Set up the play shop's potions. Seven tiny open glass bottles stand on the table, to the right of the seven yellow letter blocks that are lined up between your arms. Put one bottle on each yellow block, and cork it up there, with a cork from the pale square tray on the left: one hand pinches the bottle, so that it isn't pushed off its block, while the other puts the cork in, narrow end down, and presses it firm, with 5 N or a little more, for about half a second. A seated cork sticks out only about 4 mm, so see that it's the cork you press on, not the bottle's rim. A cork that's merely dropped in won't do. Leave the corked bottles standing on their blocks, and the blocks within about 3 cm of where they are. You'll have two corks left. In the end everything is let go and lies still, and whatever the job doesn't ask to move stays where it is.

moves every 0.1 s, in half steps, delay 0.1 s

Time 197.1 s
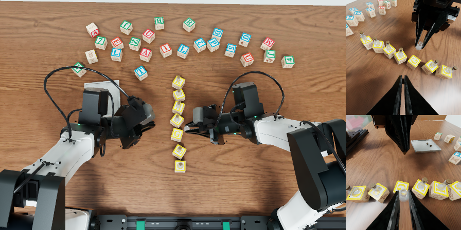C570 R512702316409541498497497600017 L492699317583554515524490403007

R491524494491500498500 L560484482524548467500
R493524493491500496500 L546490486516526476500
R494524493491502496500 L538498486503516483500
R497522495491502496500 L522506485494510489500
R501524494491502496500 L513512483490506490500
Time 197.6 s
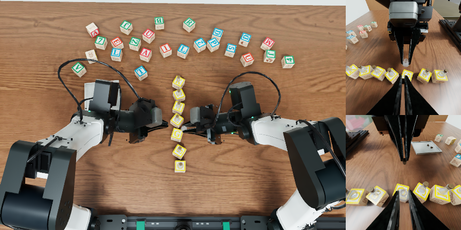C570 R510702316409540498496496600017 L500696316590544506505503400007

R500526492489502494500 L509510486490504492500
R500526492491502494500 L509510484488506492500
R501520494493502495500 L507512482488506492500
R501514496495502497500 L507512484488506492500
R504510497 L505508487493504493500
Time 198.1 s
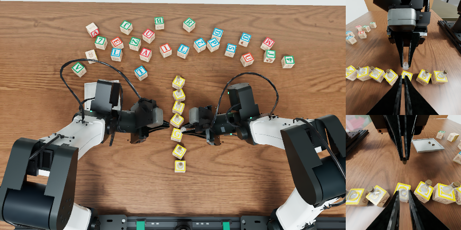C570 R510705315409542497497500600017 L501696316591542504504500400007

R502508498 L504504489495502495500
R502504498 L503502493
R502502498 L500506492
R501502496 L499508494
L499506496
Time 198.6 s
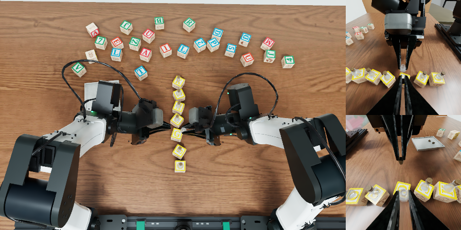C570 R510705316409542497497500600017 L501696315592540502503498400007

R501502496
R501502496
hold
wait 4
R492500500 L500504500
R484502499 L502506500
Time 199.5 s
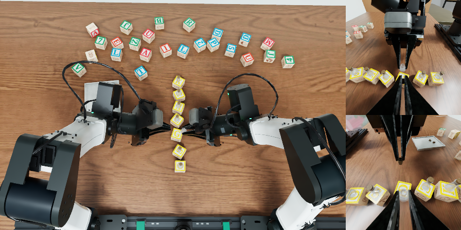C570 R510705315409542497497500600017 L501697315592540502503498400007

R479506498 L502508500
R483512497 L502508502
R489514496493502497500 L500508502
R493514497495502497500 L502508502
R494514499 L502510502
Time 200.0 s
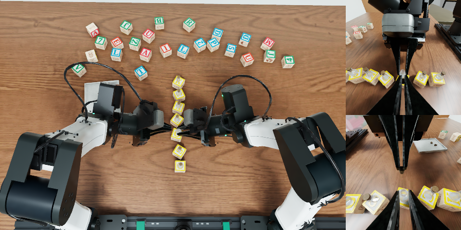C570 R506706315409542497496499600017 L502697315592539502503499400007

R496514501 L502512502
R498514500 L502514500
R500512500 L500512502
R500510500 L500510502
R500508500 L500508502
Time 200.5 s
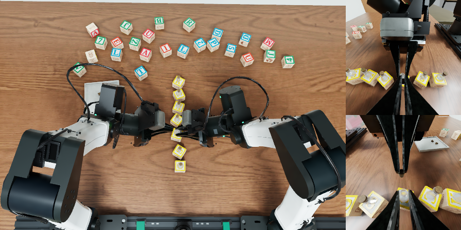C570 R506708315409542497497500600017 L503699315592539502503498400007

R500506500 L498506502
R502504500 L498506502
L498506502
L498504502
hold
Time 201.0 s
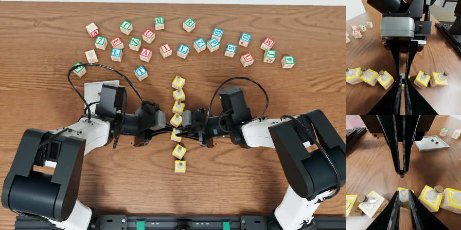C570 R506708315409542497497500600017 L503699315592540502503498400007

hold
hold
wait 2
L508502500
R500500500 L513502502
R500498500 L516504501
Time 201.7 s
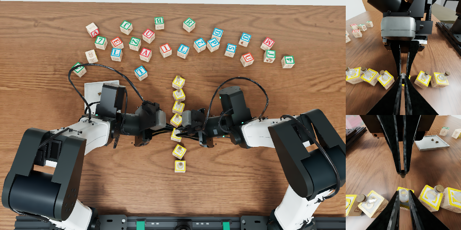C570 R506708315409542497497500600017 L504700315592540503503499400007

L516504499
L516506499
L512506498
L508506498
L506504499
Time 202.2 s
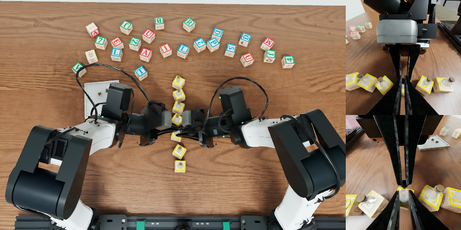C570 R506708315409542497497500600017 L507700315592540502503499400007

L504504499
hold
hold
hold
hold
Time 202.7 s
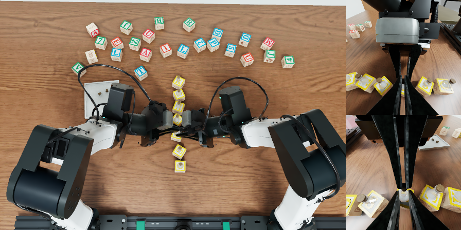C570 R506708315409542497497500600017 L507701315591540502504498400007

hold
L502502500
L502504500
L500508498496500501500
L500508498
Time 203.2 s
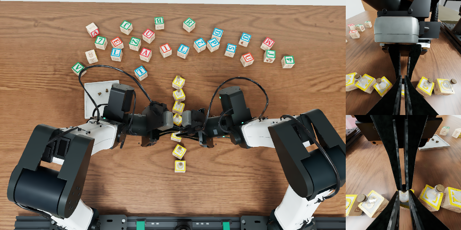C570 R506708315409542497497501600017 L508701315591540502504498400007

L500508498
L500508498496500501500
L500508498
L498508498
L498506498
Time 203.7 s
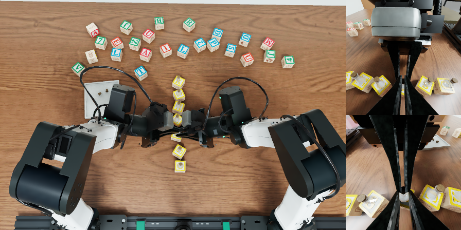C570 R506708315410542497497501600017 L508703315591541502503496400007

L498504498
hold
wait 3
L500502498498500500508
L500502498498500500508
L500500498498500500505
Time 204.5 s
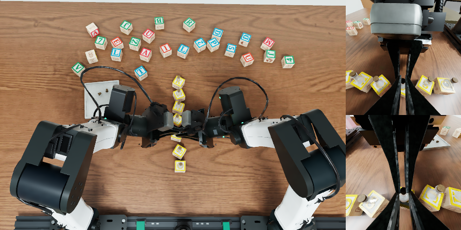C570 R506708314410542497497501600017 L507703315591541501504495400014

L500496502
L500496502
L500496502
L501486504506502499500
L501478506508502498500
L506476509514502497500
L509474513517502494500
L509476513515500495500
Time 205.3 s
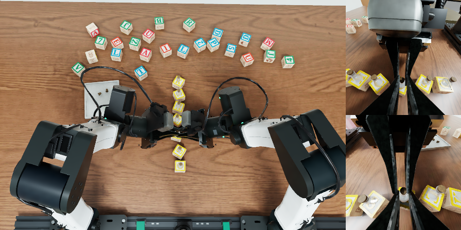C570 R506708314410543497497501600017 L507703315591541501504496400014

L506478509513500495500
L505482503508500498500
L504482501508500498500
L505482503508500498500
L505484503506500499500
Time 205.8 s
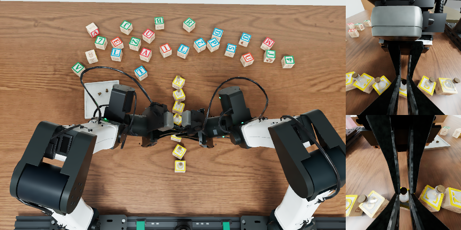C570 R506708314410543497497501600017 L508702315591540503503499400014

L503486504
L503492504
L501494504
hold
hold
